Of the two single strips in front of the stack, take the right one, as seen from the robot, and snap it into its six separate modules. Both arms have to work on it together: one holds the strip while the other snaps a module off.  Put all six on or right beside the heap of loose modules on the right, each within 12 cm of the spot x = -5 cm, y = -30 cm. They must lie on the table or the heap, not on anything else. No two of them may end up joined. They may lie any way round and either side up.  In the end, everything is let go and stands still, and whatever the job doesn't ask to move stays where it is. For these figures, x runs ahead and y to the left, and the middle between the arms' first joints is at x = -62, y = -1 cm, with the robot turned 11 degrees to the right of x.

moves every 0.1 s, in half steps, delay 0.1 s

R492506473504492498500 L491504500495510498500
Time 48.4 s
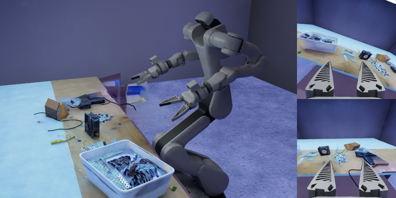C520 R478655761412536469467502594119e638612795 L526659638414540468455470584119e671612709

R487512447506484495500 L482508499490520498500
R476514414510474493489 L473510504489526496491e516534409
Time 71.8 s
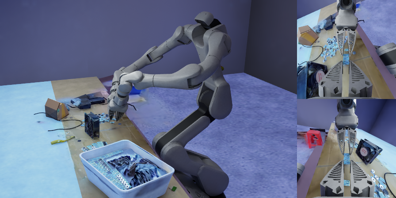C520 R451692693499548412403477489026e521630816 L453689685475582551597523511025e555596619

R500498500500500500475
R500498500513502500490
R502498499525506502490
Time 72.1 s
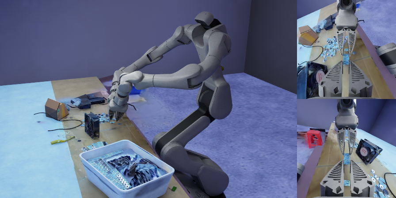C520 R451692693498549413403478489026e520630817 L453689685475582551597523511025e555596619

R501496502530506504490
R502496504533506505490
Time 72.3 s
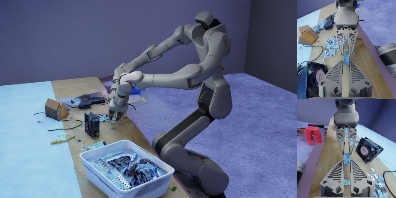C520 R451691693496557418403478489026e519627818 L453689685475582551597523511025e555596619

R501496506533508505490
R500498509533508505490
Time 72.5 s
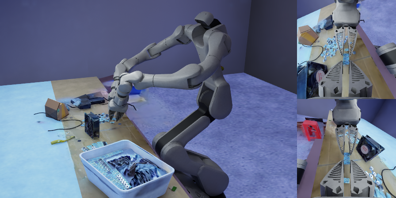C520 R451691693493566425403478489026e516625818 L453689685475582551597523511025e555596619

R492504517519504498490
R486506522504502494490
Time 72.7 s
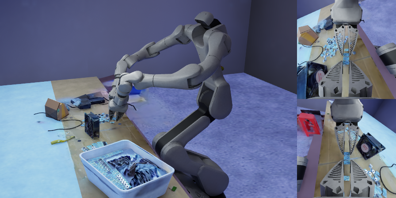C520 R451691693491573432403478489026e514623817 L453689685475582552597523511025e555596619

R467520533497504488490
R454524534495504485490
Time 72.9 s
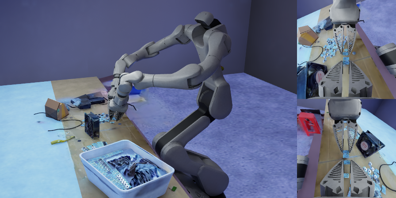C520 R449692696492574433402480490026e513623816 L453689685475582552597523511025e555596619

R447528529494502483490
R450528521493502484490
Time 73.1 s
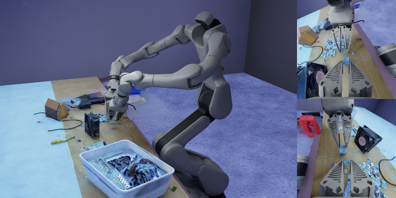C520 R445695700496573432401486491026e512623814 L453689685475582552597523511025e555596619

R462528513493502485490
R476526505495502489490
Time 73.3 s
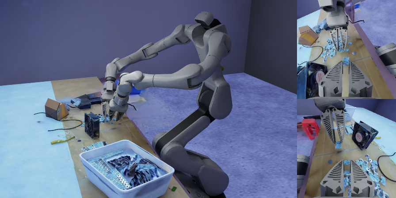C520 R440699703499572431401491492026e510624810 L453689685475582552597523511025e555596619

R488516499497500493490
R498510496
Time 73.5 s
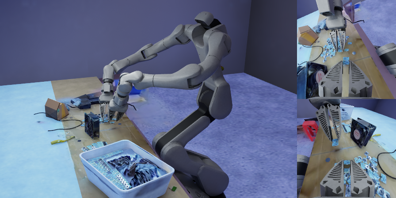C520 R438701703501571430400494493026e509625807 L453689685475582552597523511025e555596619

R501502497499500498515
R502500499499500498515
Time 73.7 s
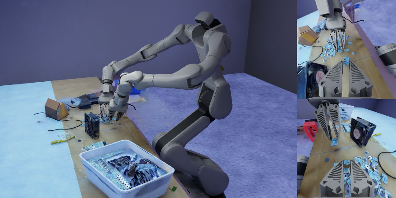C520 R437702703502571429400495493026e509625806 L453689685475582552597523511025e555596619

R502498499499500498514e505508496
hold
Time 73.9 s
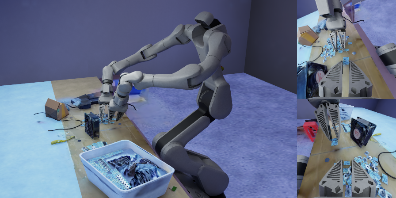C520 R437701703502571429400495493037e509626806 L453689685475582552597523511025e555596619

R505506502
R504508505
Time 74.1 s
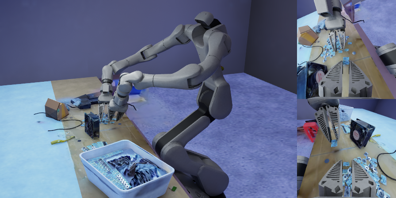C520 R437701702502570429400495493038e509626805 L453689685475582552597523511025e555596619

hold
hold
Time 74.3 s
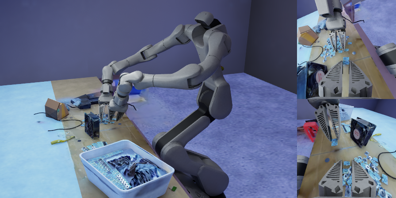C520 R437702703502571429400496493038e509626805 L453689685475582552597523511025e555596619

hold
R506482495493498503500
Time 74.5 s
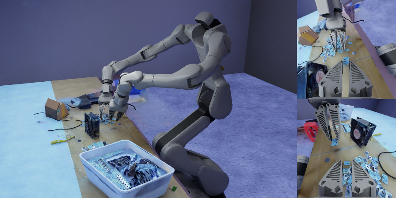C520 R438702703502571429400496493038e510626805 L453689685475582552597523511025e555596619

R514466492486496508500
R537460481477494513508
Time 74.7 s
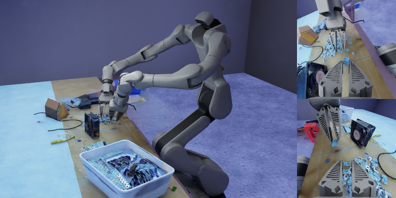C520 R438700702502568427400494493038e511626807 L453689685475582552597523511025e555596619

R556466472474492514508
R562482467475492513508
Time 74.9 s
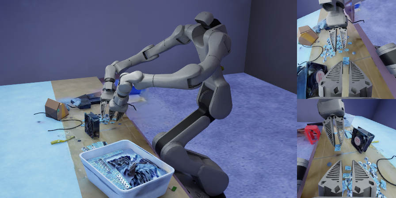C520 R441695700500562422401489491043e514627811 L453689685475582552597523511025e555596619

R557486461477492513505
R542488461481494511505
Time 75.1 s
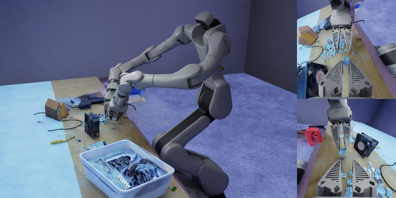C520 R447693696499555417402483490047e518629814 L453689685475582552597523511025e555596619

R526490466484496509500
R513490472491496504500
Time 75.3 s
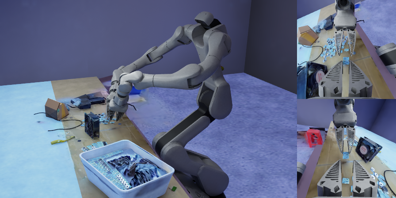C520 R450692693499550413403479489049e520631815 L453689685475582552597523511025e555596619

R507492477
R500494487
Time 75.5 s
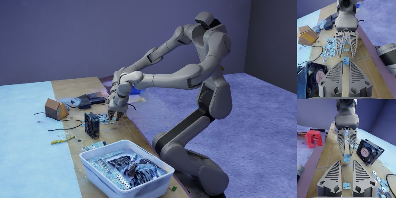C520 R452692690499548412403478489050e521632814 L453689685475582552597523511025e555596619

R499496494
hold
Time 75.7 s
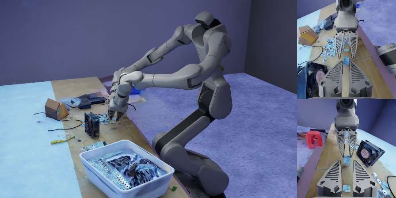C520 R452691689499547412403478489050e521632814 L453689685475582552597523511025e555596619

hold
hold
R501500497501500502483
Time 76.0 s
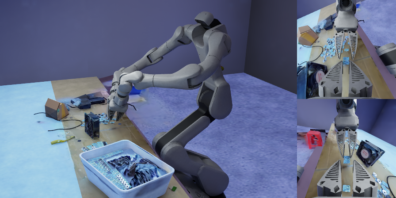C520 R452691689499547412403478489050e521632814 L453689685475582552597523511025e555596619

R503502497501500502483
R502502499500500500460
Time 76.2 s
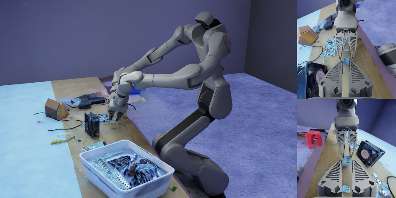C520 R452691689499548412403478489037e521632814 L453689685475582552597523511025e555596619

R501502502500500500468
R500502500500500500474
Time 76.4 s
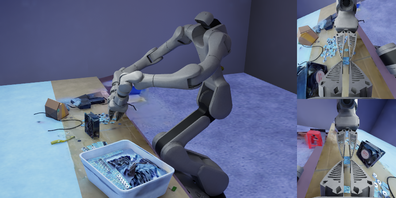C520 R452691689499548412403477489026e521632814 L453689685475582552597523511025e555596619

R500502500500500500474
R501502502500500500474
R501500502512504501490
R501498502525506502490
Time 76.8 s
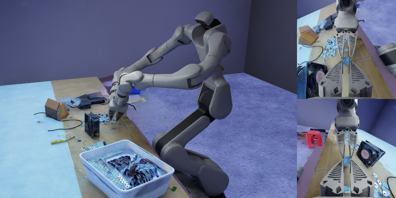C520 R452691689499549413403478489026e521632814 L453689685475582551597523511025e555596619

R500498504532506503490
R500498504531508506490
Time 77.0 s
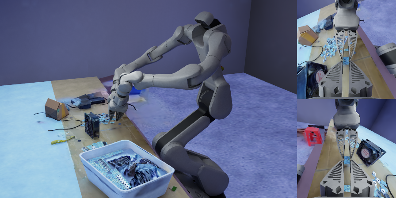C520 R452691689496556418403478489026e519630816 L453689685475582551597523511025e555596619

R498498510531508506490 Le494486501
R498498514532508503490 Le494484501
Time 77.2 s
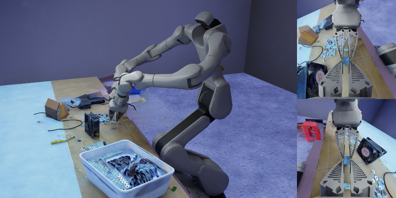C520 R453691689493565424403478489026e517627816 L453689685475582552597522511025e555596619

R490498522518504501490 L491494500500498500490
R491504533505502496490 L490500502502494499490
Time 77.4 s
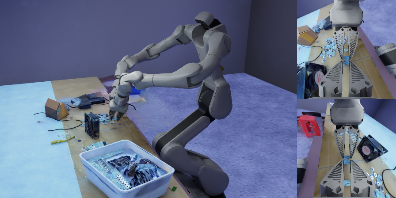C520 R452691690491572431403478489026e515626815 L453689685475582552597522510025e554595619

R493514556498502490490 L477510517512484497490
R494522573495504485490 L465518529519476493490
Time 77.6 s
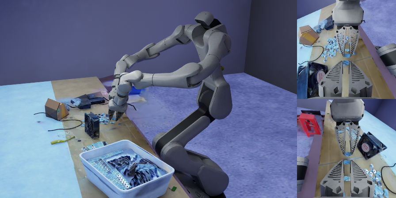C520 R451692694493573432403480490026e515625816 L451688686474581552596523514025e554595620

R494532582496504482490 L465530534523474492490
R493534580496504482490 L464532536523472492490
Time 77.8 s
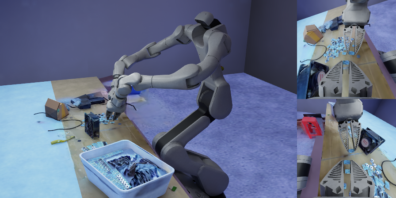C520 R451694702496572431401486491026e516624819 L447689688470578556595520524025e553597621

R493532561496502486490 L467538533520472491490
R496532544498502490490e513514499 L468542532520474491490
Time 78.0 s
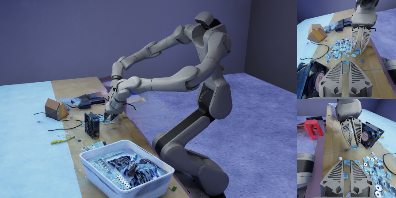C520 R450698709499571430401491492026e518624821 L442691691466574558593516534025e552601624

R500522520498502492490e510516493 L477546526521476493490
R505518506 L488548521518476492490
